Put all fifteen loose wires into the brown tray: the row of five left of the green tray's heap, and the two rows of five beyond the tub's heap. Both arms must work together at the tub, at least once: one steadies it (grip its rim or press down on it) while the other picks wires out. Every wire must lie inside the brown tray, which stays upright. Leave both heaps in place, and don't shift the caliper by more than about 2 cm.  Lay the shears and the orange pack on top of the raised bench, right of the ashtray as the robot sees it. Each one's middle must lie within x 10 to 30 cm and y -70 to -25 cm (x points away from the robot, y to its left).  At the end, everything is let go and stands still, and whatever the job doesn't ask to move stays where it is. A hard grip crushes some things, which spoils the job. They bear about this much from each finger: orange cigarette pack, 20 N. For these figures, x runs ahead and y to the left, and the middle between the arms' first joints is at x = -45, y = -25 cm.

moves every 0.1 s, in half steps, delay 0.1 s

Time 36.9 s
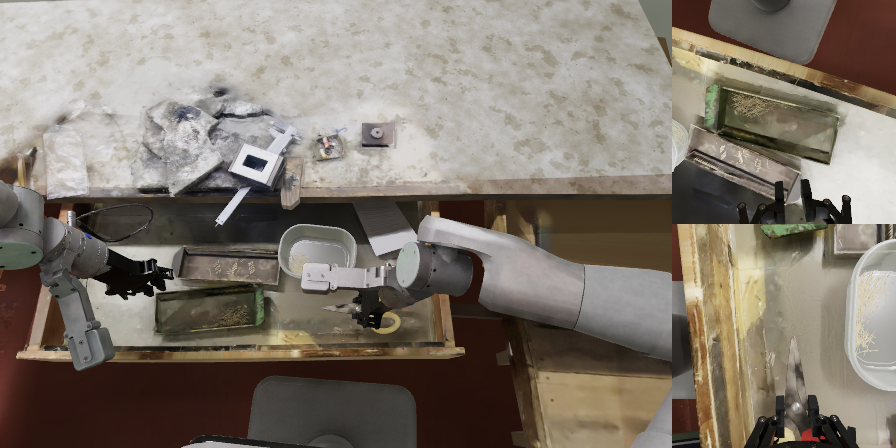C566 R511694292466594501506501600022e604608264 L425677297526597498409524467016e369603232

R498496502
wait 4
R516480525500508500490
R531462552500514500490
R549444585502522500490
R556436597502526500490
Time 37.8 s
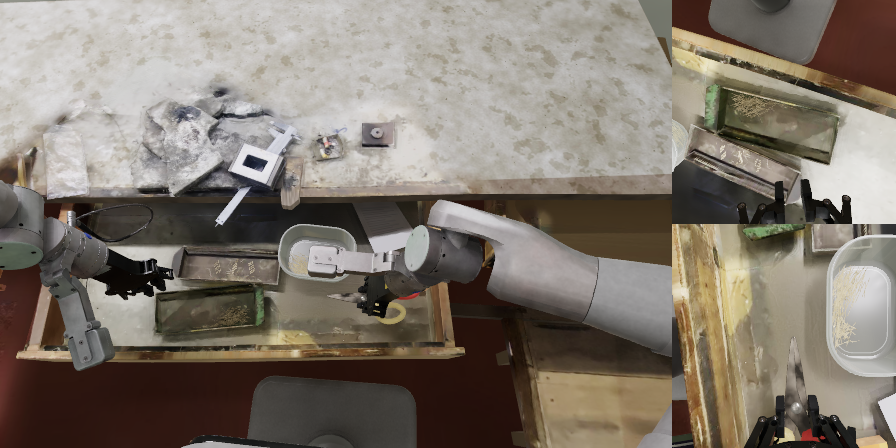C566 R515689298466594502512502599022e605605263 L425677297526597498409524467016e369603232

R560432605504528500490
R560432603504526500490
R560440605502526500490
R562446607502528498490
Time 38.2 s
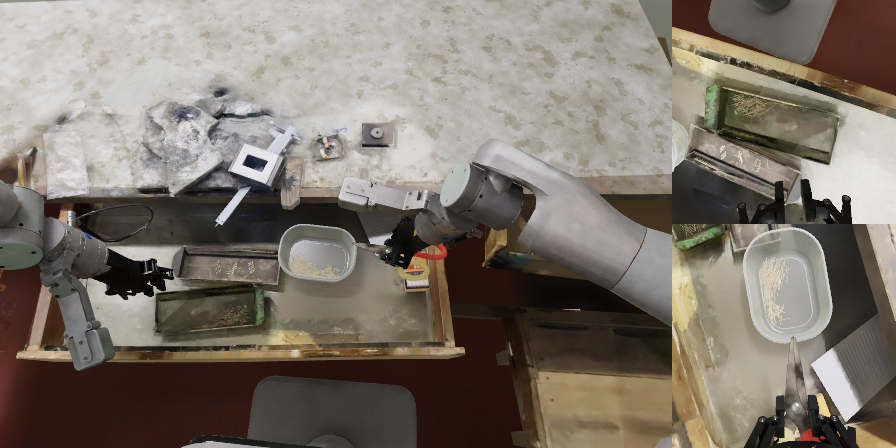C566 R526676316466594509529502596022e607599262 L425677297526597498409524467016e369603232

R565468612502528498490
R567488616502528500490
R575502612502528500490
R578506608500524498490
